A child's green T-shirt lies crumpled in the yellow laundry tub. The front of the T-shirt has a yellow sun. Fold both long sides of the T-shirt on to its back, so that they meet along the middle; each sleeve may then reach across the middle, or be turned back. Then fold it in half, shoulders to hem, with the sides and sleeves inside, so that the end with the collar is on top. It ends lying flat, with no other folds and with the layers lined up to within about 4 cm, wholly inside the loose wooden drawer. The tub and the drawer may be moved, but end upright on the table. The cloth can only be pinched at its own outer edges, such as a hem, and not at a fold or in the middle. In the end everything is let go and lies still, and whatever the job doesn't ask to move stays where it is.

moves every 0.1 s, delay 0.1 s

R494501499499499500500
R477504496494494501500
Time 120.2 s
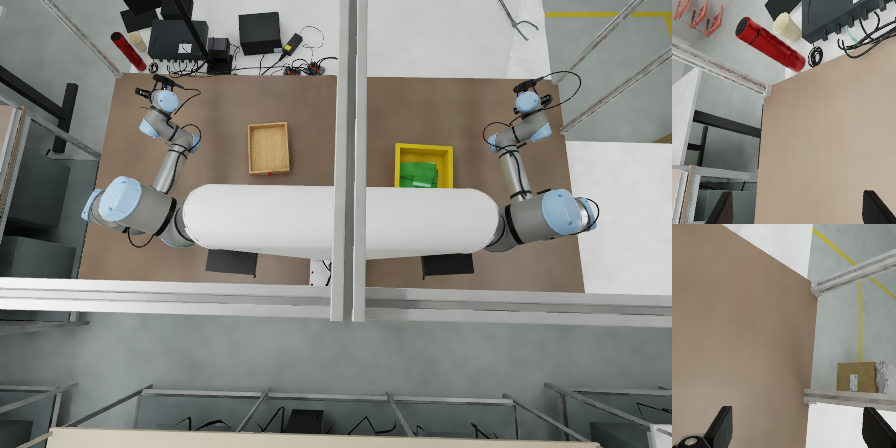C578 R733846466559570539574433508087 L291845474439562549572570502087

R451509489488488503500
R420513480481480505500
R391516467475472508500
R365517452469464510500
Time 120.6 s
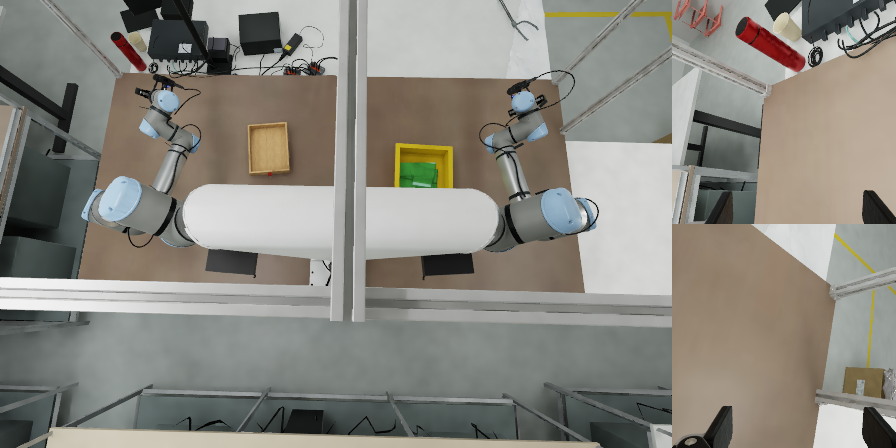C578 R723848464555575538574436520087 L291845474439562549572570502087

R389513458475471508500
R376510444473466510500
R366505429471462511500
R393502440477469510500
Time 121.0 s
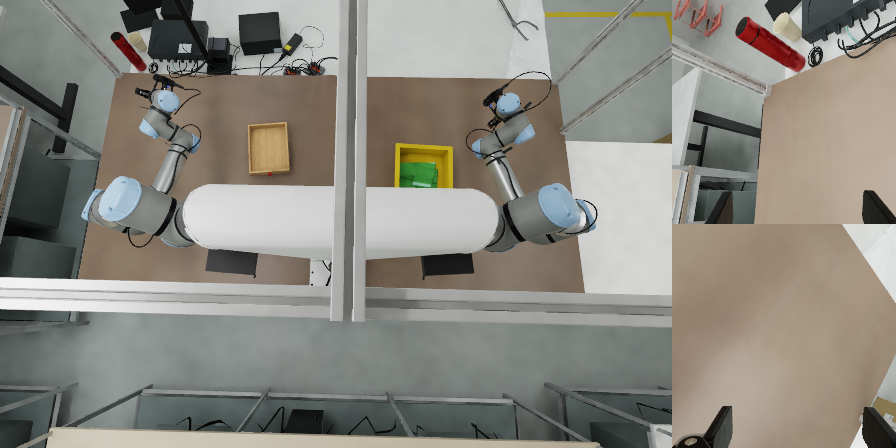C578 R694852453540586532568449553087 L291845474439562549572570502087

R381497425475464512500
R414496442482474509500
R402491427480469511500
R396486414479466513500
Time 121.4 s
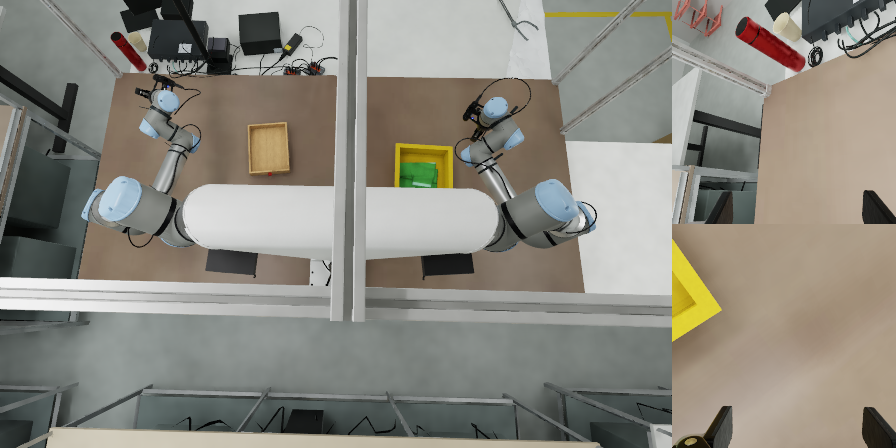C578 R667852436524594522553468578087 L291845474439562549572570502087

R416487428483472511500
R414483420483470512500
R421480420484471512500
R428479424485473512500
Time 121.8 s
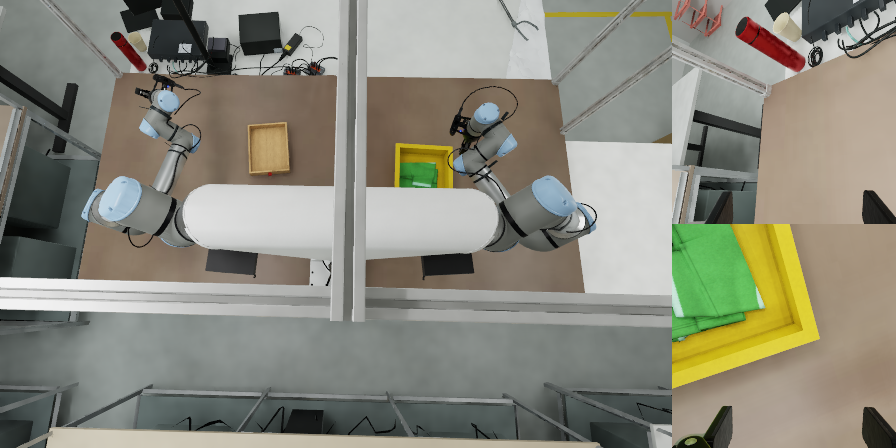C578 R646849417511599511533486593087 L291845474439562549572570502087

R443482437488478510500
R462487456492485507500
R478492473495492504500
R488495486498496502500
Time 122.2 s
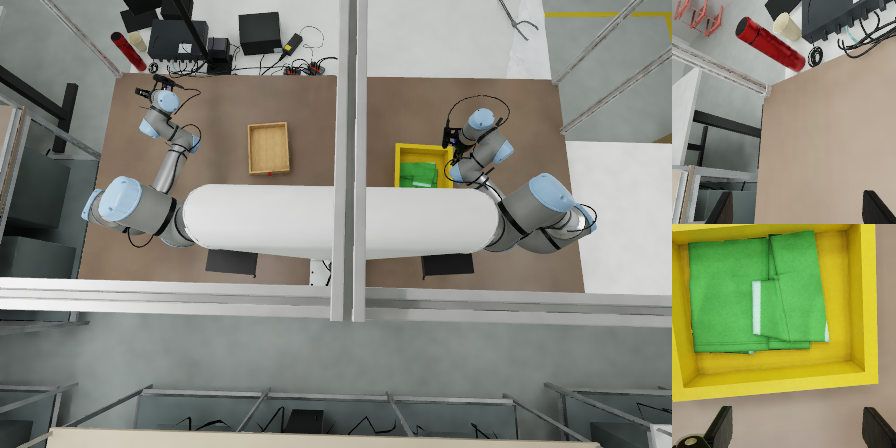C578 R632845402502600502516498599087 L291845474439562549572570502087

R494497493
R497498496
R498499498
hold
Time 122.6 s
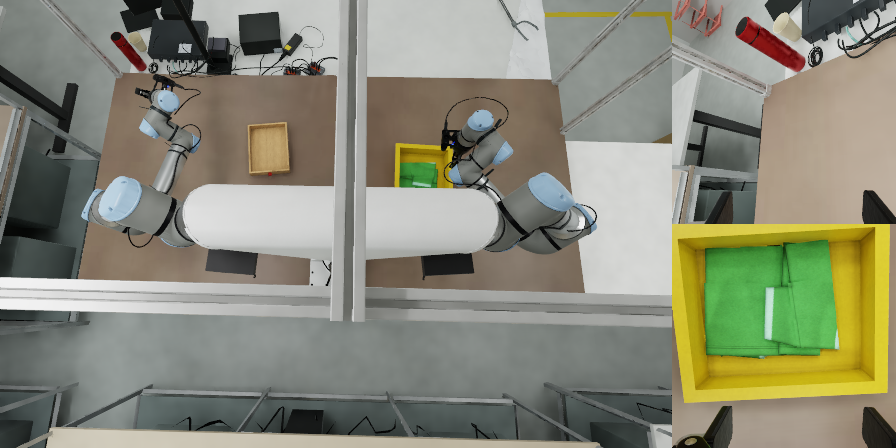C578 R629844399500600500513500599087 L291845474439562549572570502087

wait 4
R499506501
R495521503
R490545504499500499500
R484571502499501498500
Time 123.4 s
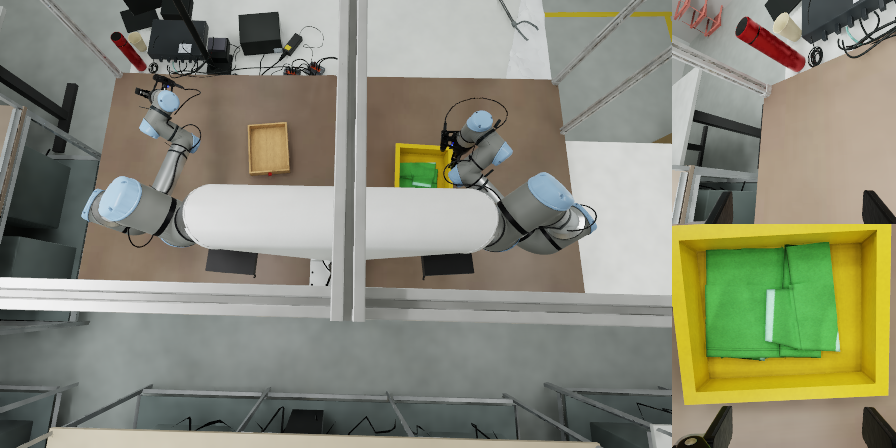C578 R628847399500600501513499599087 L291845474439562549572570502087

R477594498
R473610490500502499500
R471617482500503500500
R472614474500503501500
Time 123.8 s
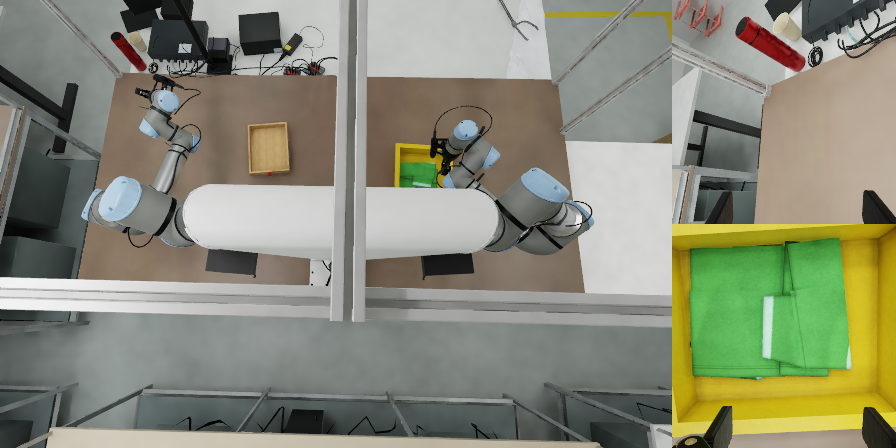C578 R623866399502600500514500599087 L291845474439562549572570502087

R475601471500503502500
R481578474500503502500
R488552481
R494531488
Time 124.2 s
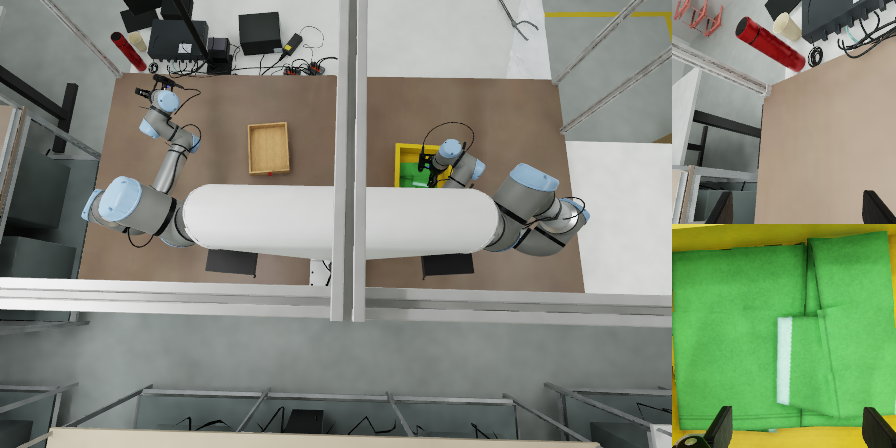C578 R617890393500600500516500599087 L291845474439562549572570502087

R498517493
R500509497
R501504499
hold
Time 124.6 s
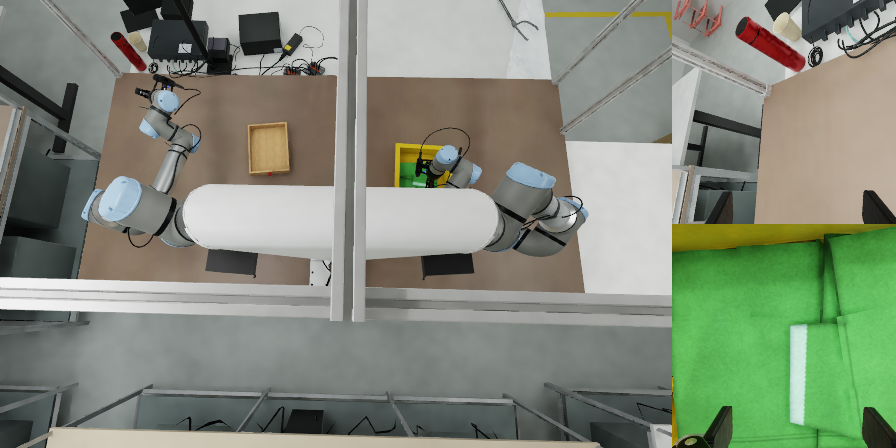C578 R616896390500600500517500598087 L291845474439562549572570502087

R501498501
R501497501
R501497501
R500497501
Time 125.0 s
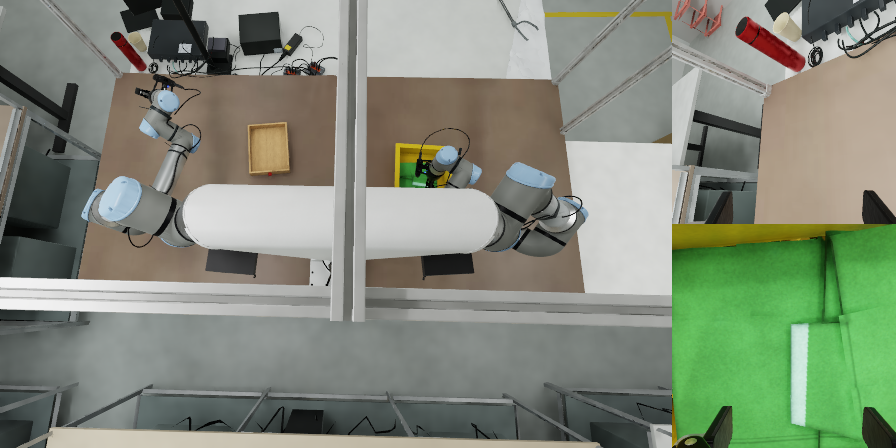C578 R616897390500600500518500598087 L291845474439562549572570502087

R499497501
R499498501
hold
hold
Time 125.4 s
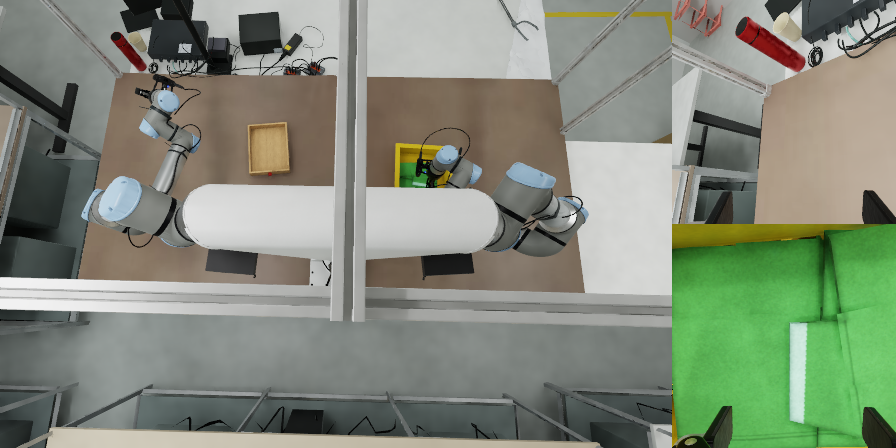C578 R616896390500600500517500598087 L291845474439562549572570502087

hold
hold
R499505500500500500460
R500510500500500500460
R501514500500500500460
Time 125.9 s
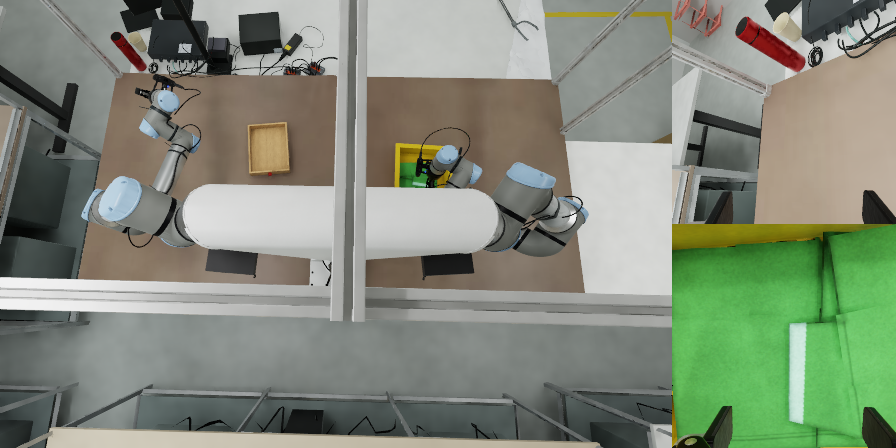C578 R616896391500600500517500598087 L291845474439562549572570502087

R502517499
R502517499500500499460
R502516499500500499470
R501514499500500499485
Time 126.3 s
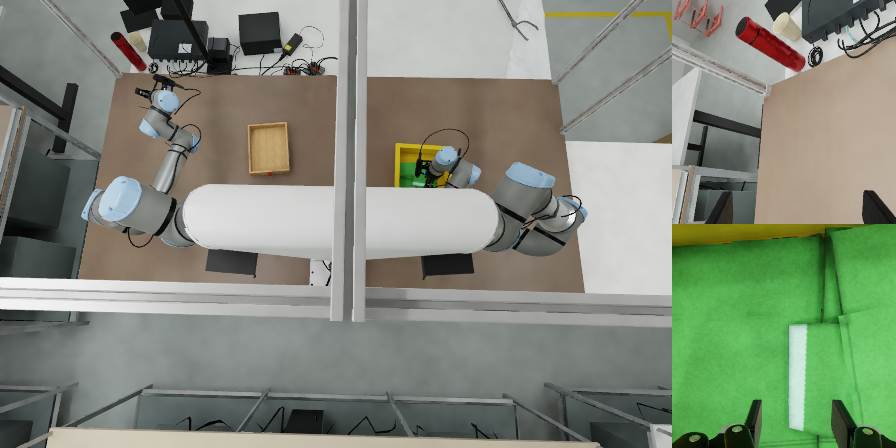C578 R616899391500600500517500598047 L291845474439562549572570502087

R501513499500500500489
R501512499500500500491
R501512499
R502511499
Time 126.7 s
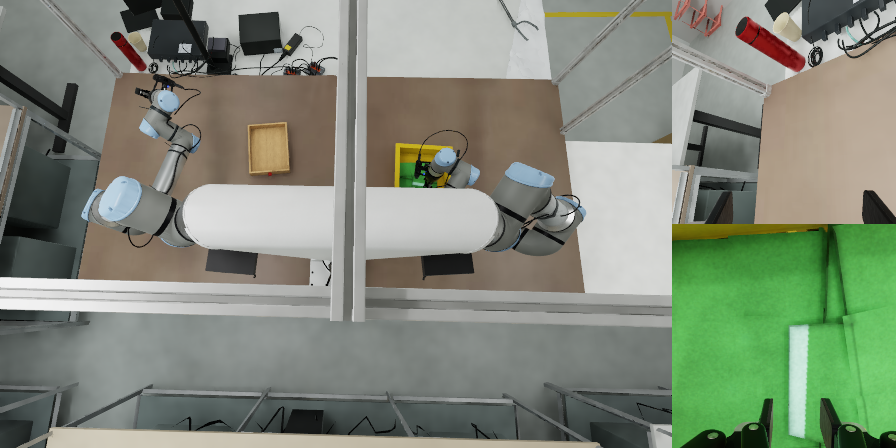C578 R616902391500600501517500598035 L291845474439562549572570502087

R502510499
R502509500
R501509500
R501508500
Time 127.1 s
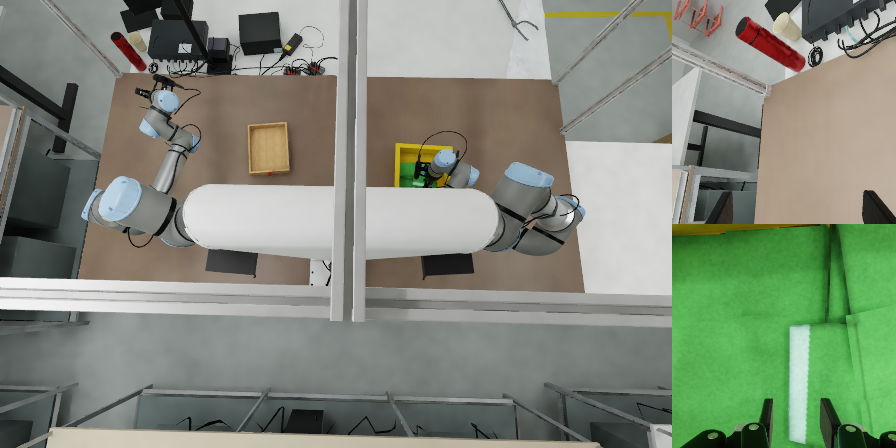C578 R617904391500600501517499598035 L291845474439562549572570502087

R501508499
R501507499
R501507499
R501506499
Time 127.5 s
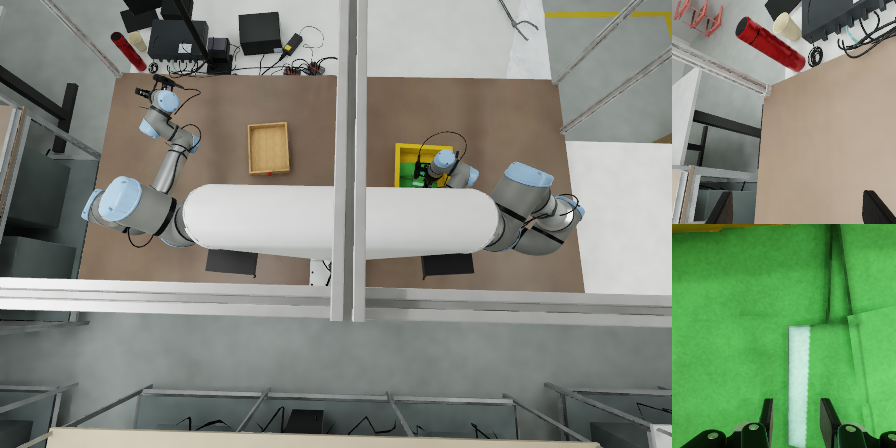C578 R617906391500600501517499598035 L291845474439562549572570502087

R501506499
R501506499
R501506499
R501506499
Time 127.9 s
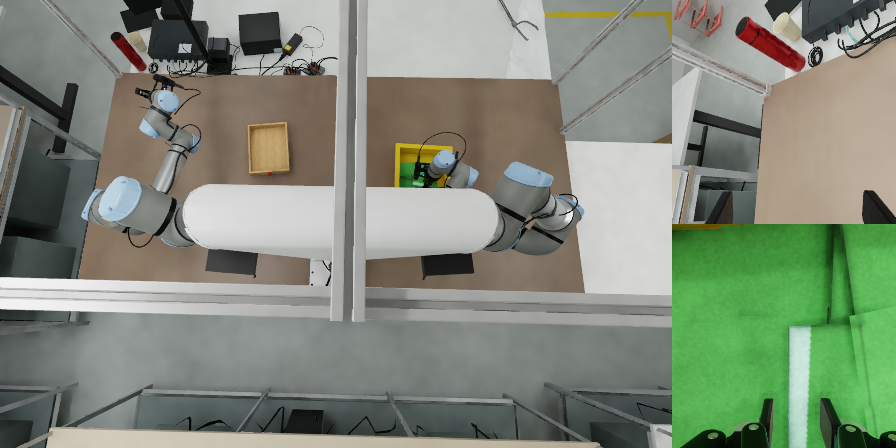C578 R617906391500600501517499598035 L291845474439562549572570502087

R501506499
R501506499
R501506499
R501505499
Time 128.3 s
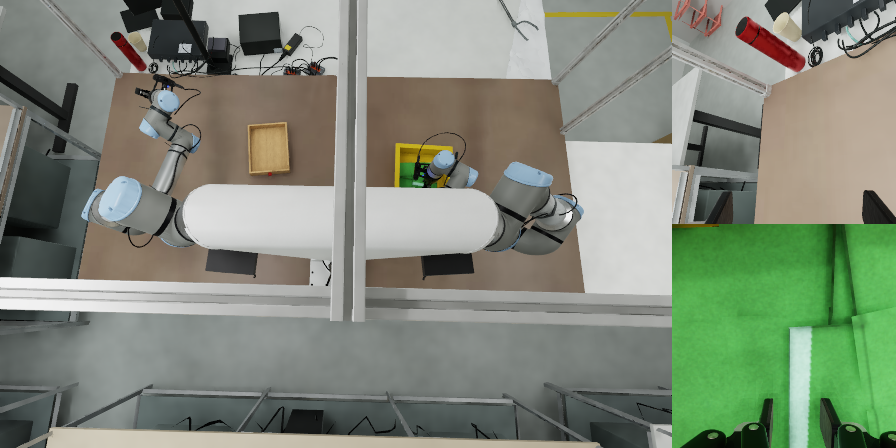C578 R617907391500600501517499598035 L291845474439562549572570502087

R501504499
R501503499500500499464
R501502499500500499464
R501502499500500500464
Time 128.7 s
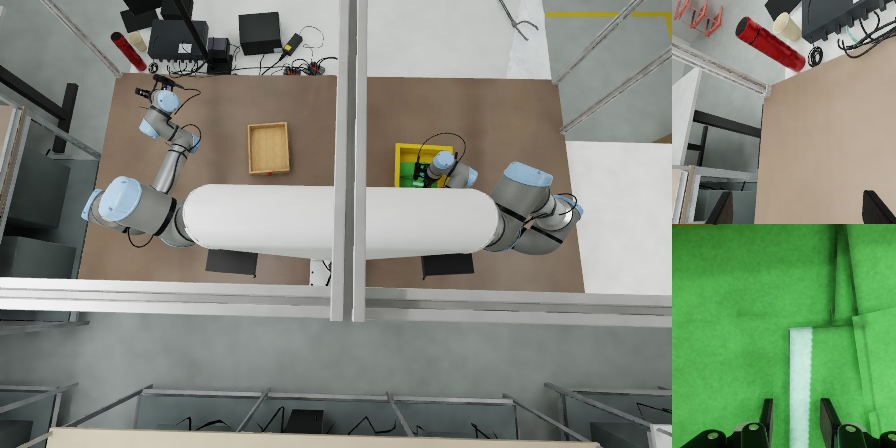C578 R617908391500600501517499598035 L291845474439562549572570502087

R501501500
R501501500499500500471
R501500500499500500486
R501500500500500500488
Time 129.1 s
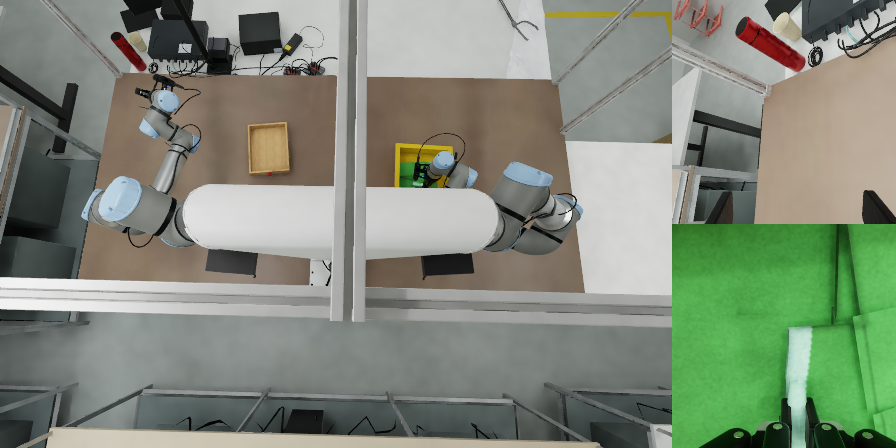C578 R617909390500600500517500598012 L291845474439562549572570502087

R501499501500500500488
R501499501500500500488
hold
hold
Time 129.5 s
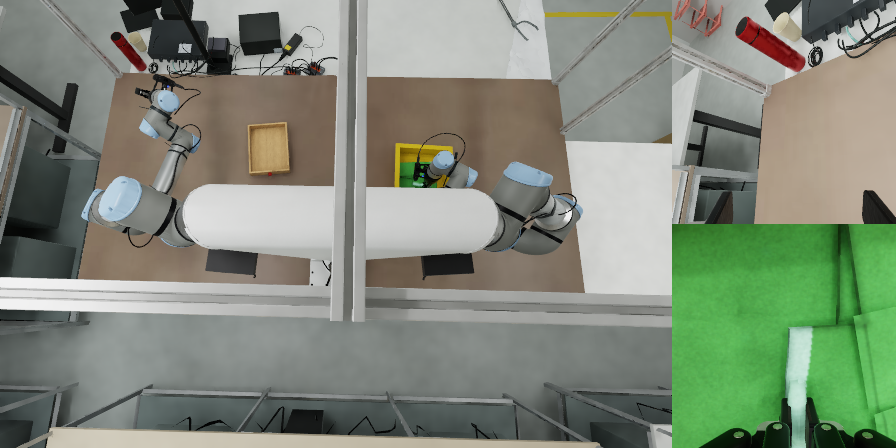C578 R617909390500600500517500599012 L291845474439562549572570502087

hold
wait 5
R498498502
R495492508
R490481517500498499490
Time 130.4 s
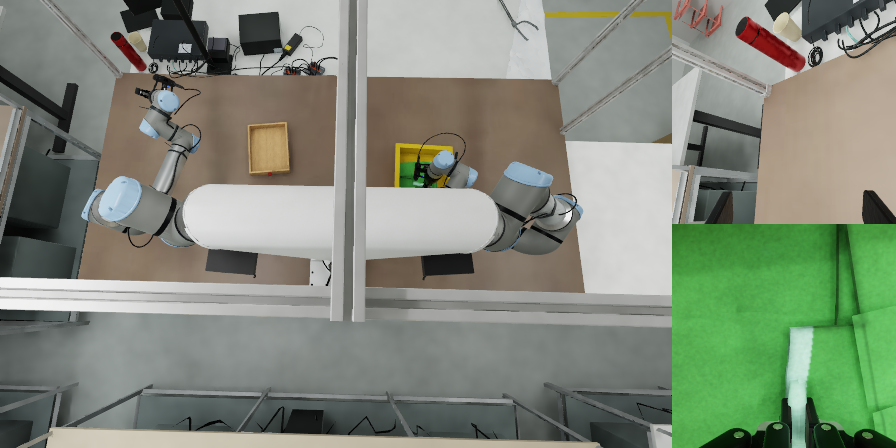C578 R617909391500600500517500598011 L291845474439562549572570502087

R483467529500497499490
R478452539500495498490
R474437548500494498490
R472422554500493498490
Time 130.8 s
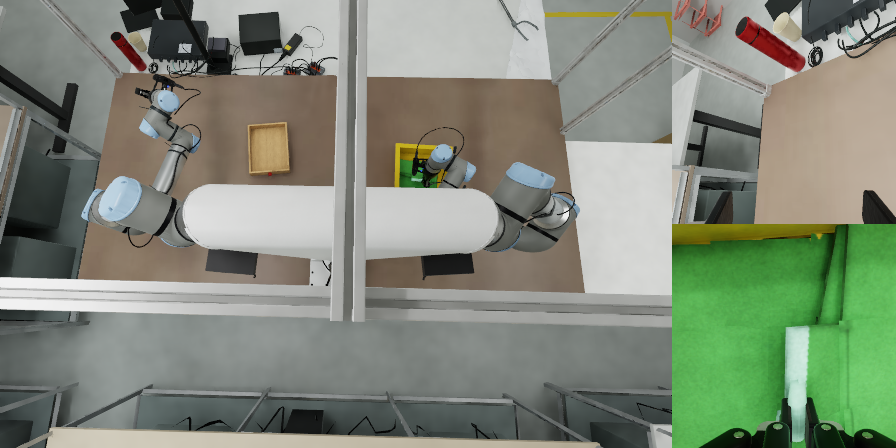C578 R614902396501600500515500599011 L291845474439562549572570502087

R472407556500492499490
R474394555500492499490
R476384551500491500490
R483408537500493500490
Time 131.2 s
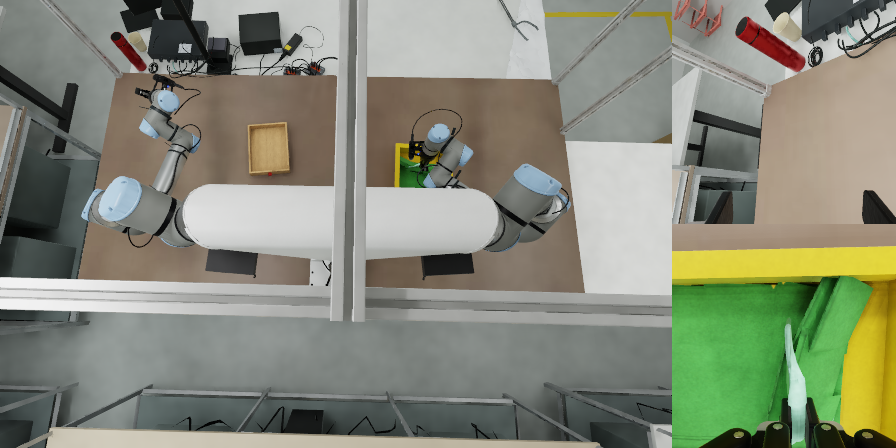C578 R606878411503600500508500600011 L291845474439562549572570502087

R485403531500493500490
R488399525500493501490
R489390521500493501490
R491386516500493502490
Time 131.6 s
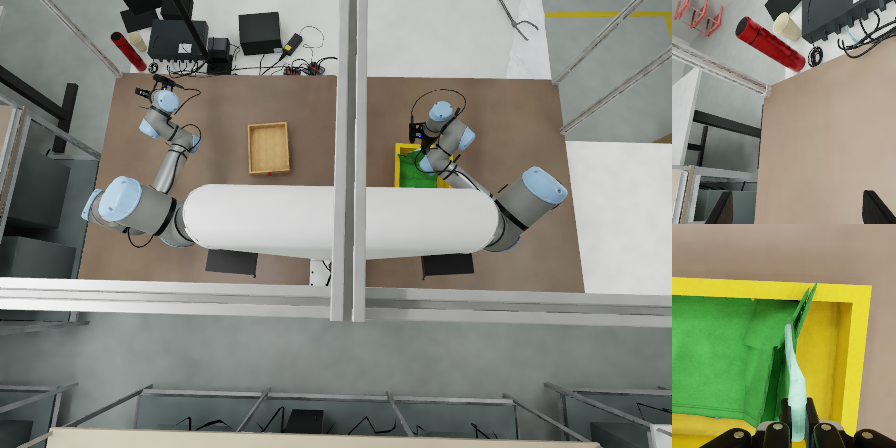C578 R603858418503600500503500600011 L291845474439562549572570502087

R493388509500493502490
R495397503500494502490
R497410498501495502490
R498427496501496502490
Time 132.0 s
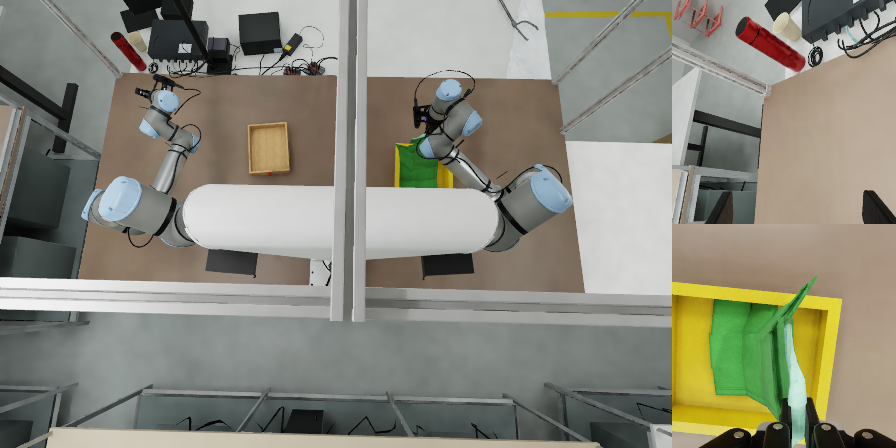C578 R601828421502600499497501600011 L291845474439562549572570502087

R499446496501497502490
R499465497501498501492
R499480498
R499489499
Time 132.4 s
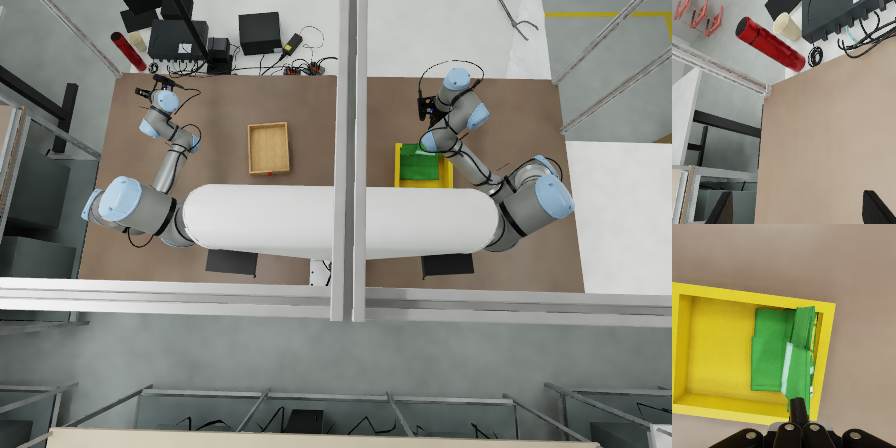C578 R601817420501600500495500600000 L291845474439562549572570502087

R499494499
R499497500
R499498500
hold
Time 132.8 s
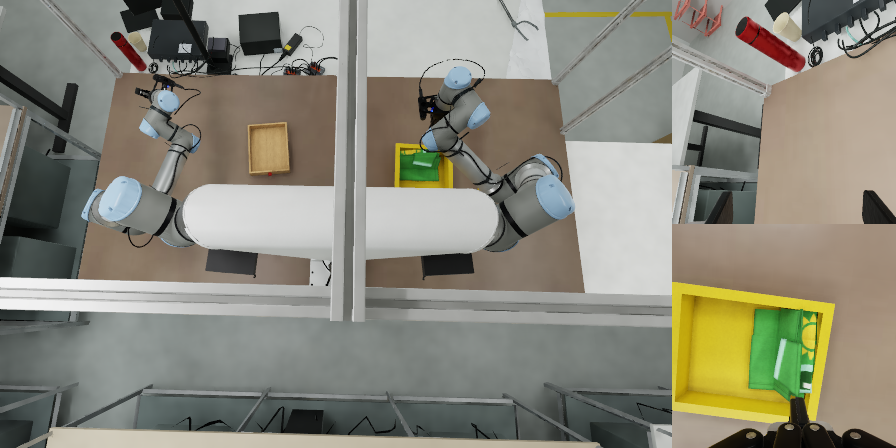C578 R601815420501600500495500600000 L291845474439562549572570502087

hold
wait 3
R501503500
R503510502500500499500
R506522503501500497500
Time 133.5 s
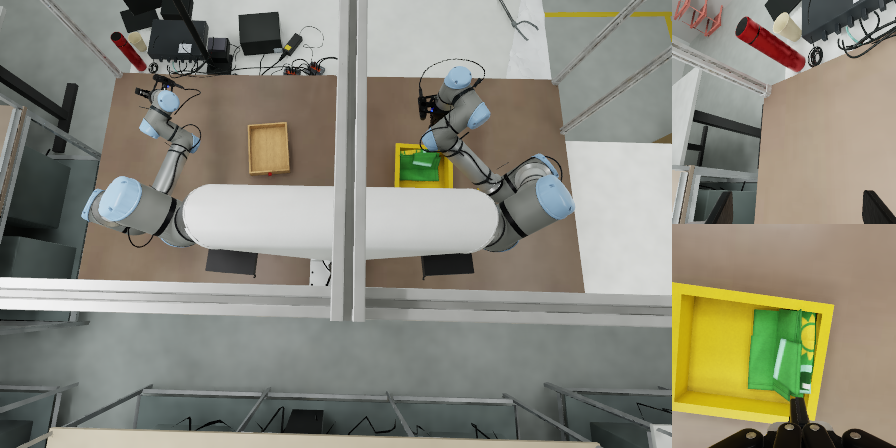C578 R601815420500600501494499600000 L291845474439562549572570502087

R510538505503501495500
R513554506505501493500
R515568506507502491500
R516579505509502490500
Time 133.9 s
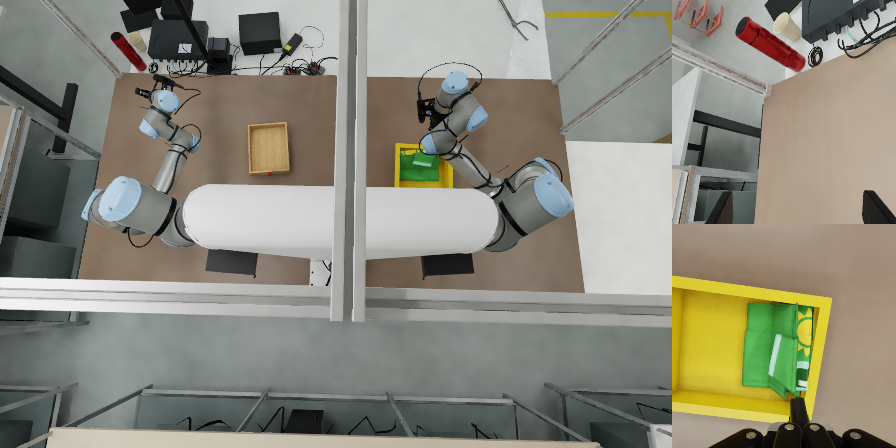C578 R603822421504600503494497600000 L291845474439562549572570502087

R517588503511502490500
R517593500513503491500
R517596497515503493500
R516595492517504495500
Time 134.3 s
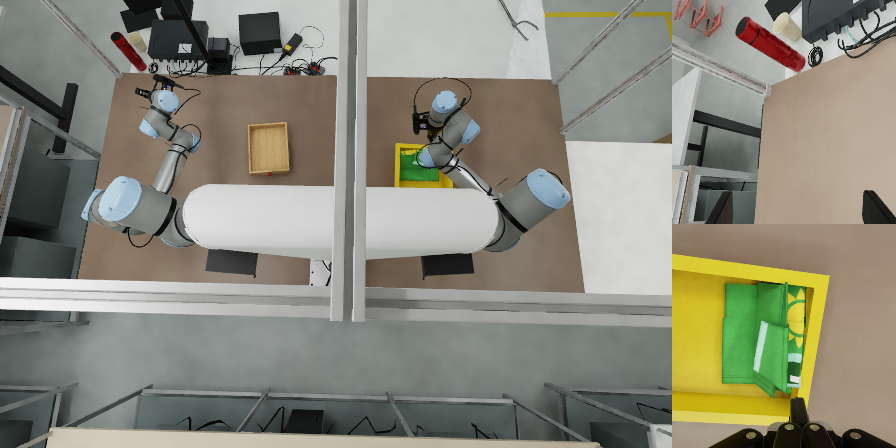C578 R607845423513598514496487599000 L291845474439562549572570502087

R516592487518504497500
R515586481519505500500
R514579477520505502500
R513570473519505505500
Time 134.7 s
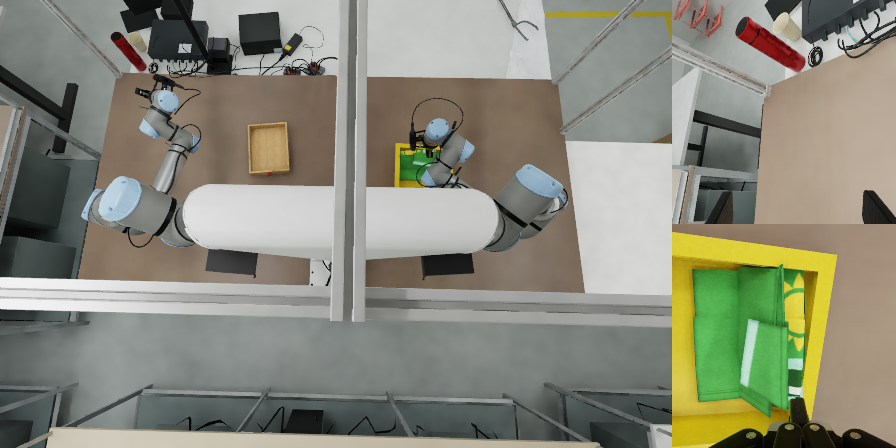C578 R610866420515595528499471596000 L291845474439562549572570502087

R513560471518505507500
R512550470517505508500
R512540471515505508500
R511531473513505508500
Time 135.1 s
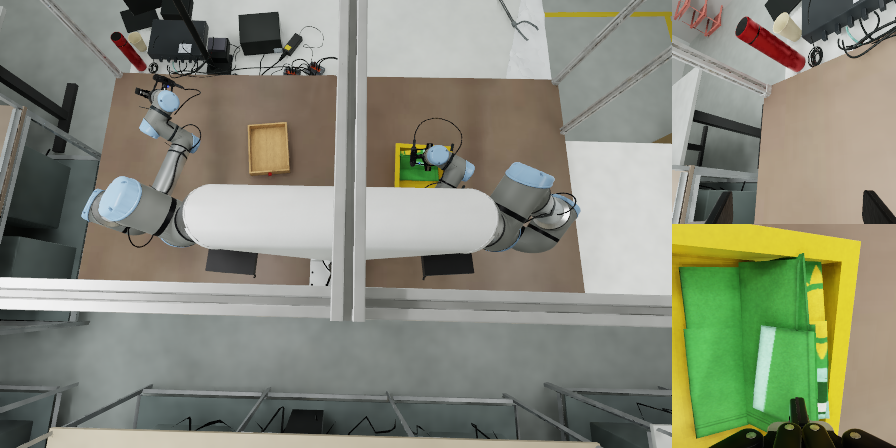C578 R613879414511591541504459591000 L291845474439562549572570502087

R510523477510504507500
R508516482507503505500
R506511488504502504500
R504507492502501502500
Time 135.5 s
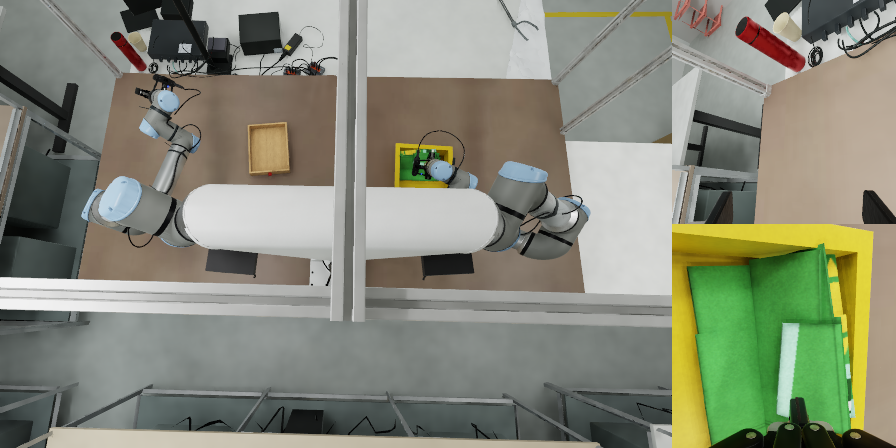C578 R615884409507587549510451587000 L291845474439562549572570502087

R503505495
R503504497
R502503498
R502503498
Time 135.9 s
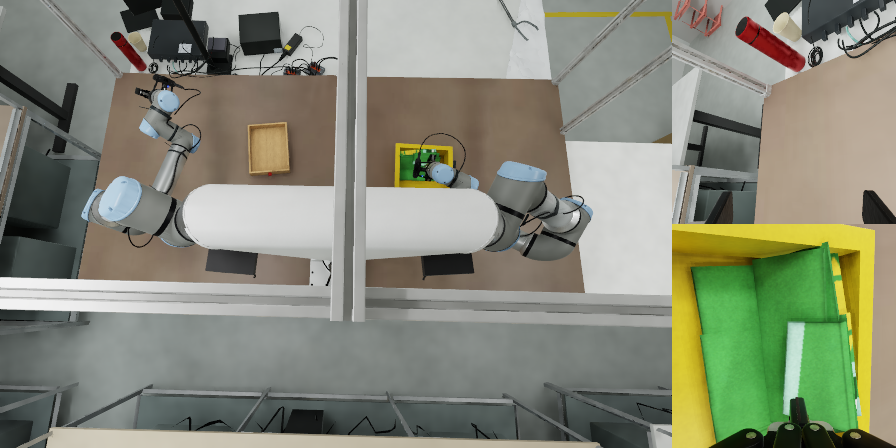C578 R615885408506586550511450586000 L291845474439562549572570502087

R502502499
R502502499
hold
hold
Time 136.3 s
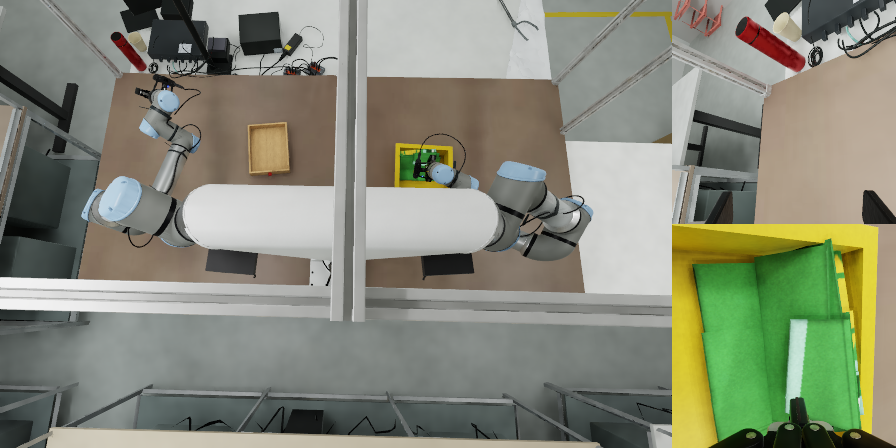C578 R616886408506587550511450586000 L291845474439562549572570502087

hold
hold
hold
R500504503500500500532
R500508505500500500532
